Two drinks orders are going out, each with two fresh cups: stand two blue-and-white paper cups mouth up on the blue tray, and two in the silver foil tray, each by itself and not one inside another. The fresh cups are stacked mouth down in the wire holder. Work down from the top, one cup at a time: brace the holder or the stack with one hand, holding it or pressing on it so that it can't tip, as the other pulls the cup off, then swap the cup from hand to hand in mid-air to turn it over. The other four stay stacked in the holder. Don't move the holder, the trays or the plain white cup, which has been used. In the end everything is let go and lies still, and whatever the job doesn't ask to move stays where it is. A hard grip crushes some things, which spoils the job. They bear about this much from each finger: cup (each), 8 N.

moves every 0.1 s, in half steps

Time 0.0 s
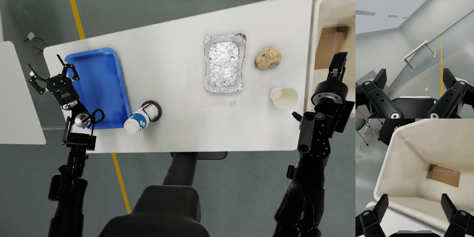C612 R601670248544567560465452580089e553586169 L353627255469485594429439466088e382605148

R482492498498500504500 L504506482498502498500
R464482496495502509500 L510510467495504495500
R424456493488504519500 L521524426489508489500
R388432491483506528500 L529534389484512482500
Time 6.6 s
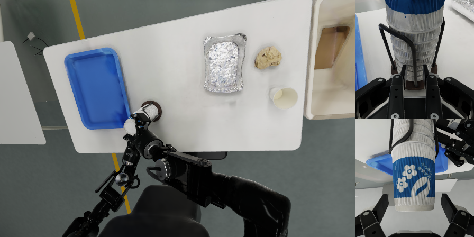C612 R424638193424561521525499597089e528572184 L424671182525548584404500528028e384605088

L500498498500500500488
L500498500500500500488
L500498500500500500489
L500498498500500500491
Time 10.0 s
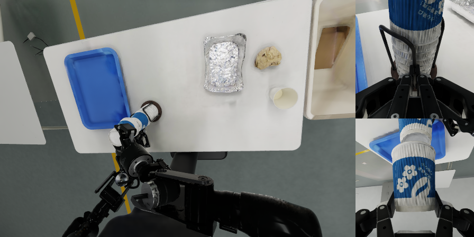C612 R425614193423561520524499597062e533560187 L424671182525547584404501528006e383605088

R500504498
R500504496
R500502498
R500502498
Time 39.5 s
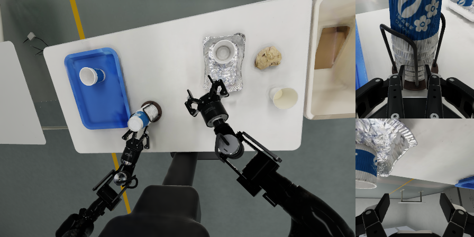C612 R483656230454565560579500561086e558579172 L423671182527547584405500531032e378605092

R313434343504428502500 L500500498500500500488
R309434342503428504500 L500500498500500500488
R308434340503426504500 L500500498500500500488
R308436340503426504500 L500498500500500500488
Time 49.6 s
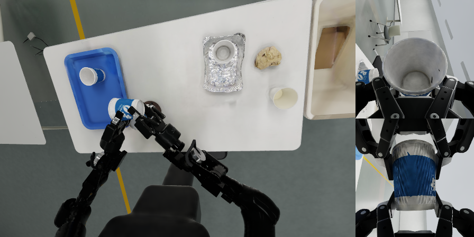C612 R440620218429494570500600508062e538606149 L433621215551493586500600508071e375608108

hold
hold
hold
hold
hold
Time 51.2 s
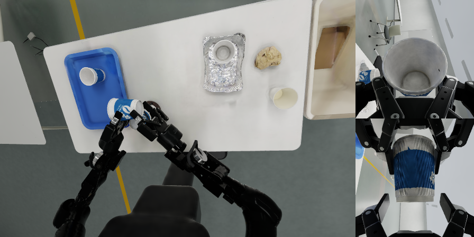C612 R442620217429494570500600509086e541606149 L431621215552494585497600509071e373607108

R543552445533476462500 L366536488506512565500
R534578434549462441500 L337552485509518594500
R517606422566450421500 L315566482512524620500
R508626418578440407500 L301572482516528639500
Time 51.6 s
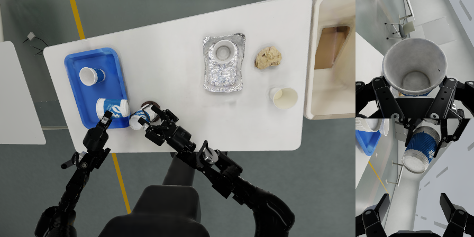C612 R446625211422497562514596523086e547604150 L417626214556506583473596511071e364599108

R502642416585434395500 L287578481516530649500
R500652415590430388500 L275582479516530653500
R502658418594428384500 L269586478516530653500
R504662420599428383500 L265588480516530651500
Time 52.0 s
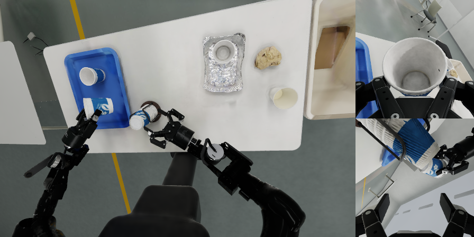C612 R444643199409517539539568562086e549598159 L391637211552536578423559524071e354584109

R507660424598428385500 L291602479512528636500
R509656429598430387500 L319612482510526622500
R509630445586440404500 L367628486507522593500
R507604457572448422500 L407642489506516571500
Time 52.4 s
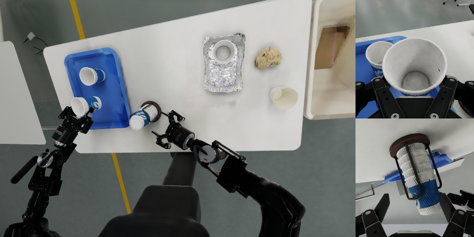C612 R444660190414545525538524589086e545593167 L371649210537554575407517533071e352581112

R507568475553464446500 L442644493504512547500
R506544487537476464500 L468644494502508530500
R505524495525484477500 L482628496500506518500
R502514498516490486500 L495612495499506512500
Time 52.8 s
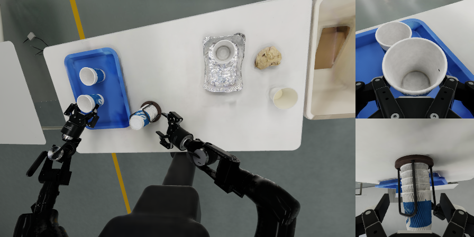C612 R444666187420555523531504595086e542591169 L366662209531558575407503536071e355588115

R502508498511494491500 L500586496499504506500
R500504500507496495500 L502566496
L504544497
L504528498
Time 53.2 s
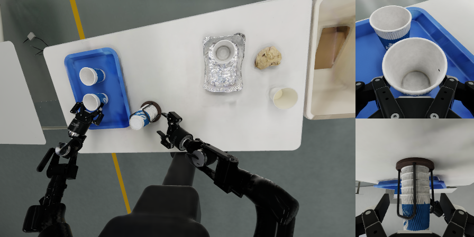C612 R444668187422557524528498596086e541591170 L365672209530559575407501537071e359594119

L504518498
L504510500
L504506500
L502504500
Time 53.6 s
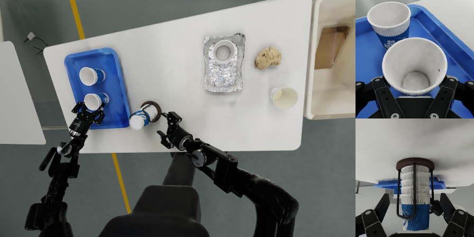C612 R444668187422557524527497596086e541591170 L366674209530559575407501537071e360595120

hold
hold
hold
hold
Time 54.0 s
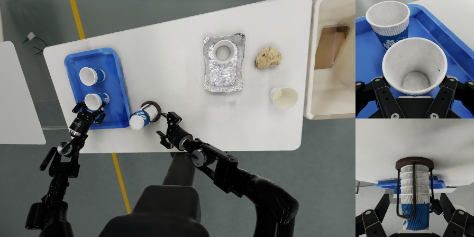C612 R444667187421557524528498596086e541591170 L366674209531559575407501537071e360595120

hold
hold
R504502500
R504502500
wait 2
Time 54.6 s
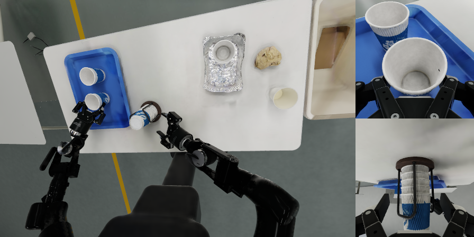C612 R444667187421557524528499596086e541591170 L366674209531559575407501537071e360595120

hold
hold
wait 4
R486510502500500500494 L500500500500500500515
R471518507500500500494 L500500500500500500515
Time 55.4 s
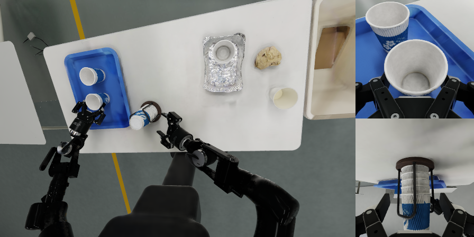C612 R444668188421557524528498596083e540591170 L366674209531559575407501538079e360595120

R461526509500500500488 L497492490500500500511
R453530508498500500488 L492484479
R461524507498500502488 L489464458500504500500
R469516506498500502488 L485446442
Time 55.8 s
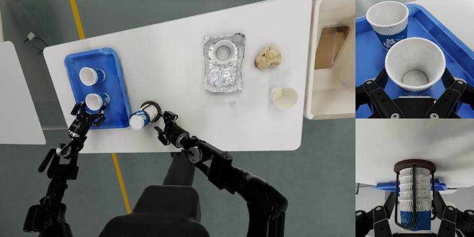C612 R440671188422557524528498596067e536593169 L365672206531560574408500538085e359593118

R479508506500500502488 L512424447500520500500
R485504504500500502488 L542408455500532500500
R490502503500502502488 L594400471498552502500
R492500501500502502488e499510490 L637396482498566502500
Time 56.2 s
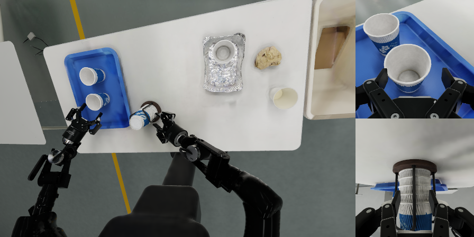C612 R439672189421557524528498596052e534594169 L367665202537559572411500545085e354586114

R494500501500502502488 L670404476496570502500
R498498500500500500488 L696412465496570503500e471432521
R500500500500500500488 L707420450496566503500e478440517
R502500500500500498488 L717428437498562504500
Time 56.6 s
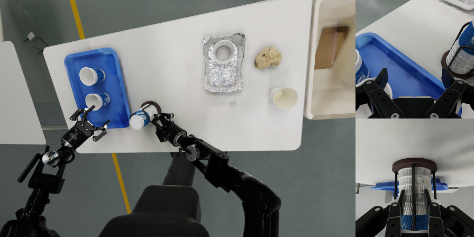C612 R437672189421556524528499596033e533595168 L389653199555561557428501569085e351578115

R502500500500500498488 L715436435498556504500
R504500500500500498488 L711444433498552502500
R502500498500500500488 L687464450500544502500
R502500500500500500488 L665484465500536502500
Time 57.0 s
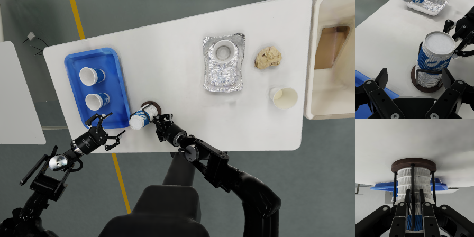C612 R437672189421557524528499596018e534595168 L410647194564562546441501581085e350576117

R504500500500500500490 L637506486500524502500
R502500500500500500492 L614522504500516500500
R502500500500500500494 L589526511502510500500
R500500500500500500495e505506493 L569526514502508500500
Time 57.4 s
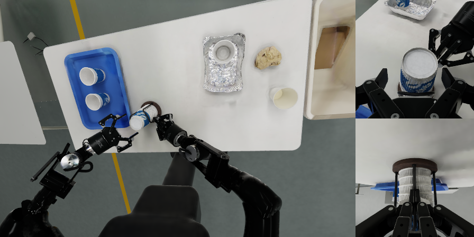C612 R438672189421557524528499596006e534595168 L425649193568562540449501586085e352582121

R500500500500500500495e505506493 L547520512
L533514508
R500500500500500500504 L521510507
L516506504
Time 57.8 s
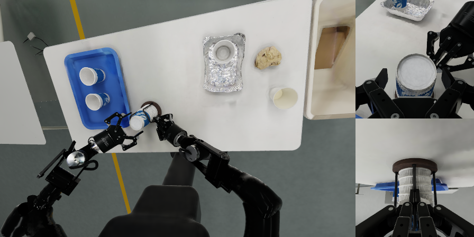C612 R438672189421557524528499596006e534595167 L429650194568562539450501587085e354585123

L510504503
L508502503
L506500501
L502500500
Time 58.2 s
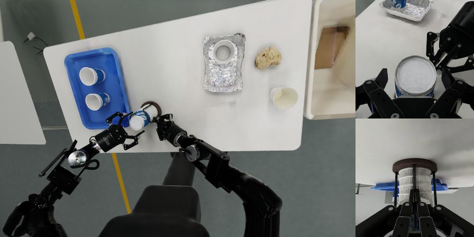C612 R438672189421557524528499596006e535596167 L430651194568562539450501587085e354586124

hold
hold
hold
hold
L498498500500500500474
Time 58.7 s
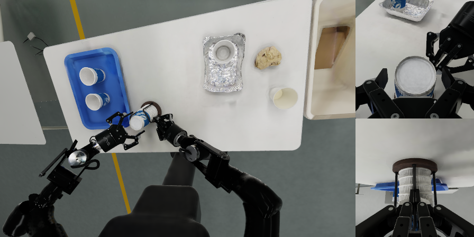C612 R438672189421557524528499596006e535596167 L430651194568562539451500587081e355586124

L498498500500500500474
L498496500500500500483
L500494500
L500482500
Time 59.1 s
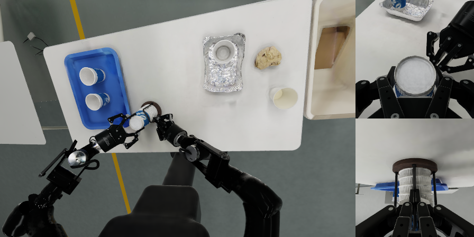C612 R438672189421557524528499596006e534596167 L430651194568562539451500587062e354586124

L502468500
L502438502
L504408502
L504386502
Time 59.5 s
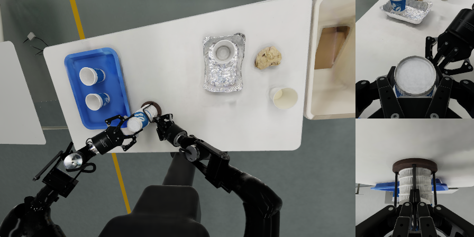C612 R438672189421557524528499596006e534596167 L430645194568562538451500587062e353583123

L504370502
L504382500
L504398500
L504426498
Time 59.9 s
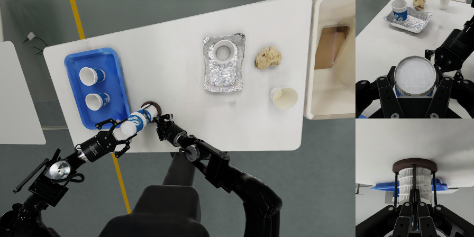C612 R438672189421557524528499596006e534596167 L430632194568562539451500587062e350577123

L502450498
L502468498
L502480500
L502486500
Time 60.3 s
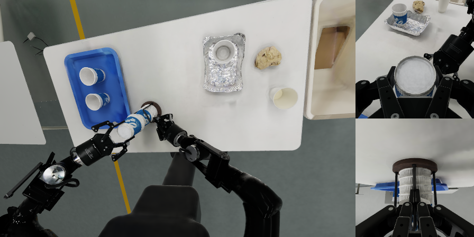C612 R438672189421557524528499596006e534596167 L430628194568562538451500587062e349574122

L502492502
L502494502
hold
hold
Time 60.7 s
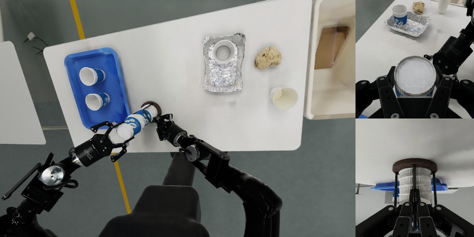C612 R438672189421557524528499596006e534596167 L430627194568562538451500587062e349574122

hold
hold
hold
R500500500500500500540 L502502504495494491500
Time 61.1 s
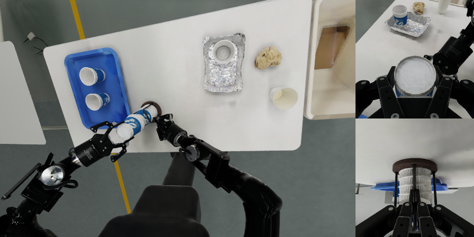C612 R438672189421557524528499596011e535596167 L430627194568562538451500587062e349574122

R500500500500500500540 L505502509492488481500
R508490499498502504540 L512498522481476459500
R518482498495502505540 L516496534473464438500
R530462502483512520540 L521494545463454419500
